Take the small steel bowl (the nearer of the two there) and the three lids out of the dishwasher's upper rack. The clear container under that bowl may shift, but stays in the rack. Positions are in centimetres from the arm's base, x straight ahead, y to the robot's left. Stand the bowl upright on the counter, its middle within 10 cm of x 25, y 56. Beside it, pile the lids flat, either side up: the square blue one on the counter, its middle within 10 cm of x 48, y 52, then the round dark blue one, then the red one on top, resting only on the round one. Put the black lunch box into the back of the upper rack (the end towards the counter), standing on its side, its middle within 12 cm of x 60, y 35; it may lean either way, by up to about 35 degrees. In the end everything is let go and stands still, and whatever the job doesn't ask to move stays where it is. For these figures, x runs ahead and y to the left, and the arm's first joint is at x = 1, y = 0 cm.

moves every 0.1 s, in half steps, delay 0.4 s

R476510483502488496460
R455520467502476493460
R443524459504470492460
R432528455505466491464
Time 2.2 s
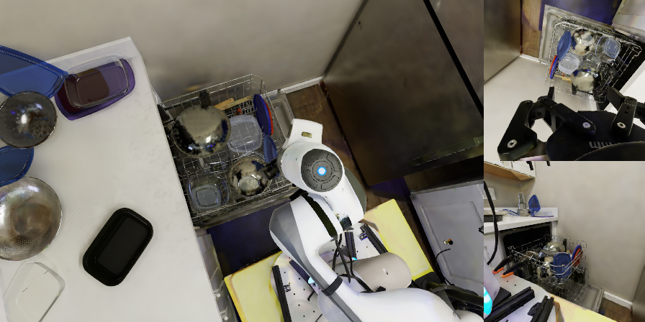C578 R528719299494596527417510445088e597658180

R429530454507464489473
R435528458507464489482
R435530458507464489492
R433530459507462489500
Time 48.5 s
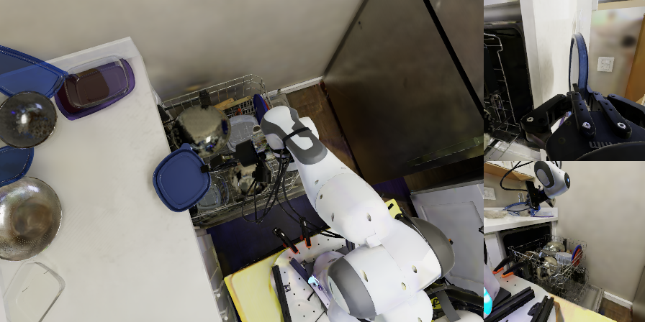C578 R468757293408526470475404493014e565654236

R437542487
R433546485501498504490
R429546486499498506490
R419548483499498506490
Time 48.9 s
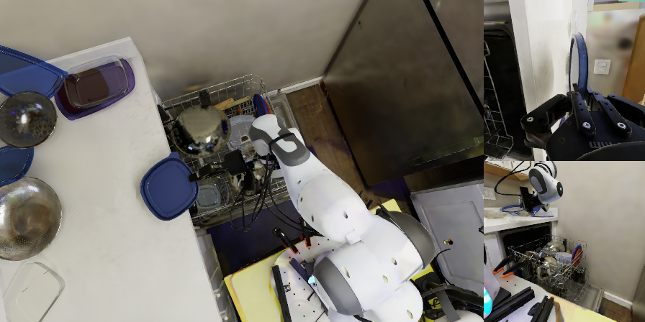C578 R458761286407521469480402494014e558657238

R431546489
R437552492500498503490
R445554499
R450554502500500503490
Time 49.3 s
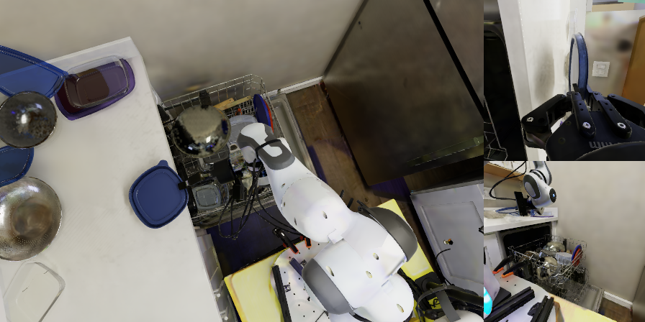C578 R449765280407517468483402495014e552659239

R454552501
R464542506
R472542510
R477540513
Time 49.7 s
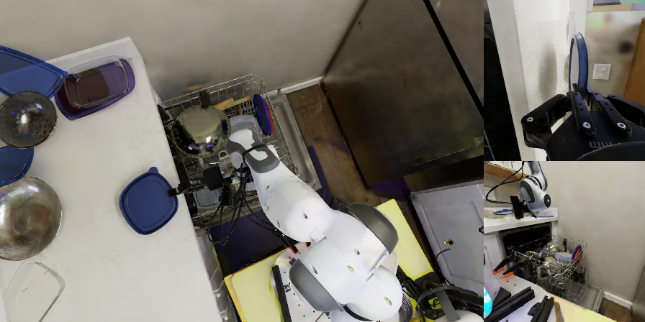C578 R442769276407516468485401495014e547662240

R479540515
R479540512
R479540512
R479540512
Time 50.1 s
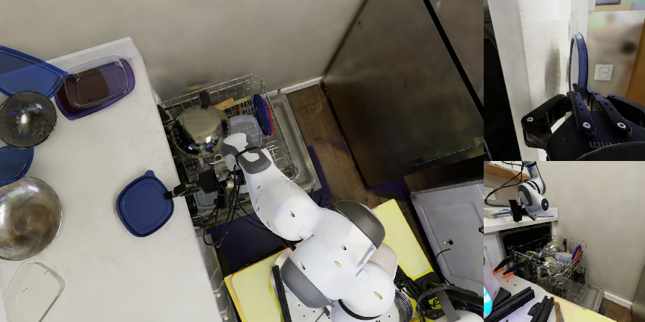C578 R440773275407516468485401496014e543664241

R479538512
R482532512
R485528513
R486524514
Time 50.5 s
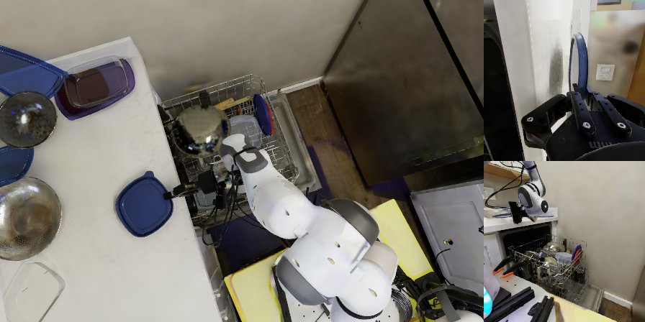C578 R439775275407516468485401495014e542665242

R487522516
R487520516
R489520512
R492516509
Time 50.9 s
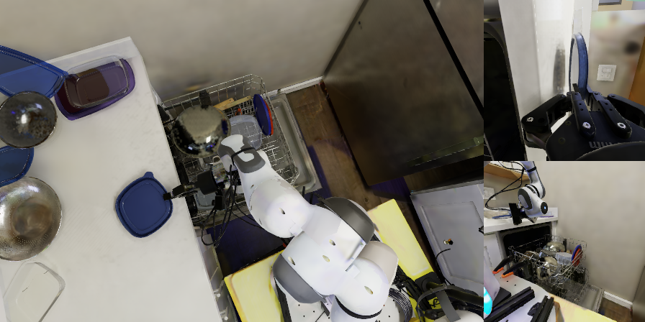C578 R438776275407516468485401495014e540667243

R497510505
R500502503
R503496503
R504494502
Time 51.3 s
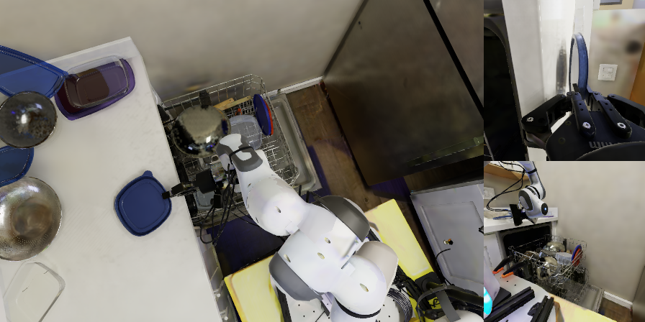C578 R437779276407516468485401495014e538668244

R503494500
R503494497
R503494497
R502494496
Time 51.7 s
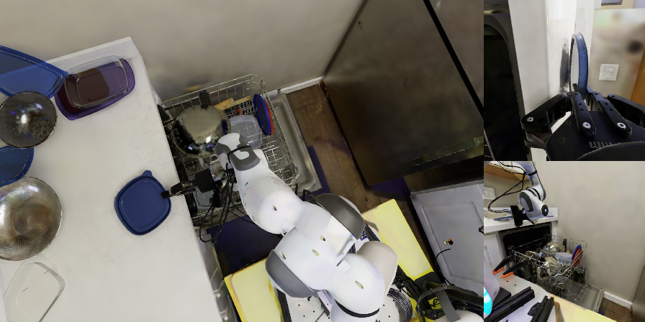C578 R436780277407516468485401495014e537669244

R502494496
R503494497
R503494497
R503496497
R503498497
R505500496
R505500496
R505502496
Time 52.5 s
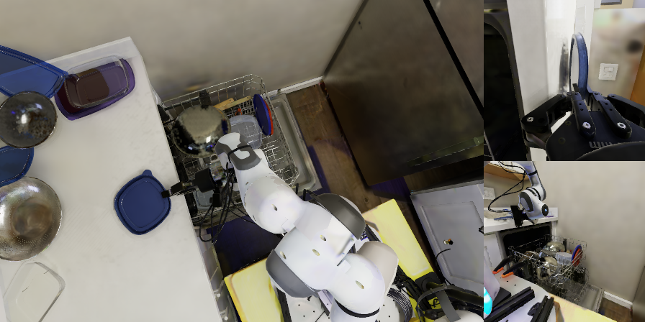C578 R436779277407515468485401495014e537669244

R503502497
hold
hold
hold
hold
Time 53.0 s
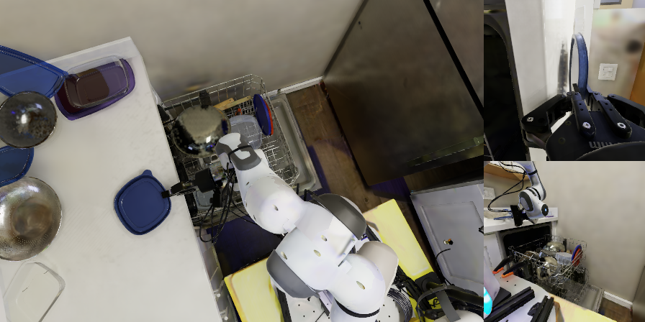C578 R436779277407515468485401495014e538669244

R498502501506500488515
R497502500510500474515
R496504498514498460515
R493500495515498452507
R493498495515500449500
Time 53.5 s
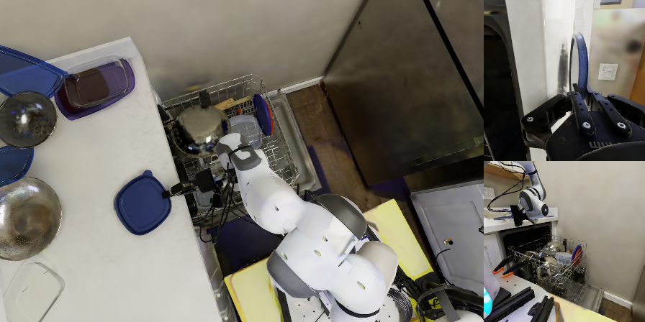C578 R437779277407516468485401495014e539668243

R494500499515502449500
R511504507515502452500
R525508515513502456500
R547504532509502464500
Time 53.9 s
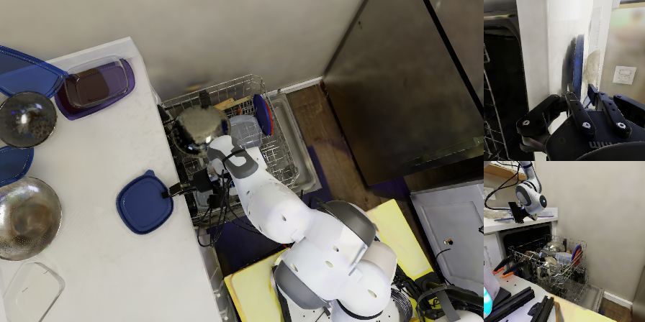C578 R437781276413538469465407487029e542664239

R562498545506504472500
R576494552505504478500
R560496539503504485500
R562496538501504486500
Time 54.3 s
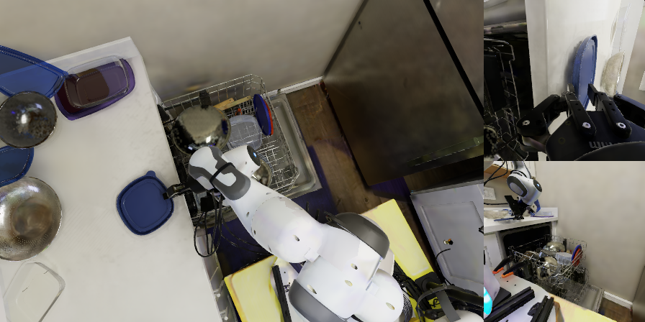C578 R441781277424559473445419479029e547660234

R566498539502504483500
R575498547503504482500
R555498535501504486500
R554502541501504486500
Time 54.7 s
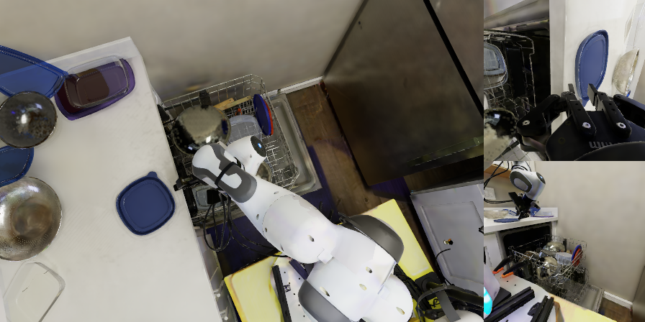C578 R450779285429565475439424477029e551657233

R555508545502502483500
R562514557503502482500
R545512546501504486500
R543514553501504486500
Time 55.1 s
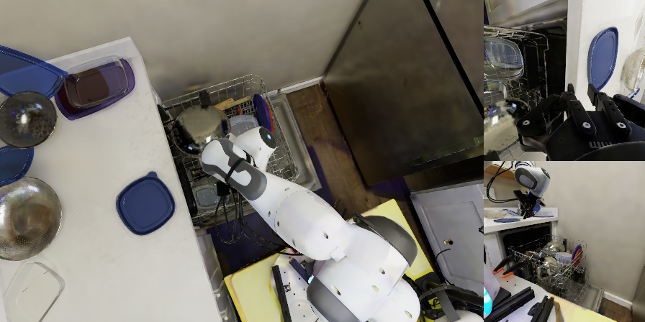C578 R461779292434571477433430475029e555656234

R542520558500502484500
R548524569502502483500
R531520557501502486500
R531528563500502484500
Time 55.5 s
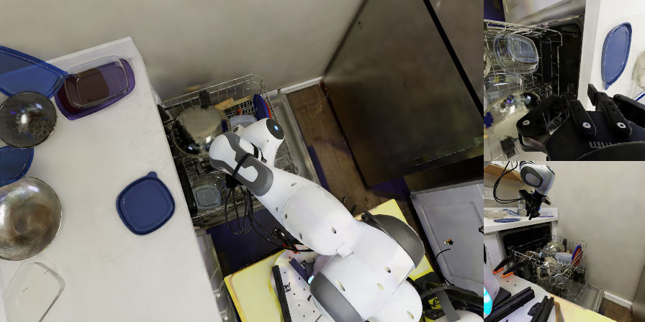C578 R469781298438576479429435474029e557656235

R530536568499502483500
R537542581500502482500
R525538565500500484500
R527540568499500483500
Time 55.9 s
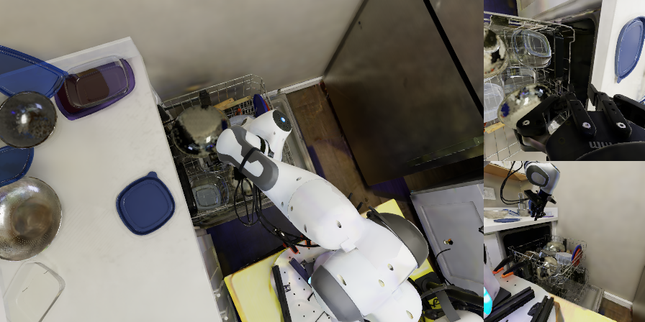C578 R477782306443580482425440472029e557656237

R530540571499500483500
R537542581499500480500
R526536564497500484500
R527538568497500484500
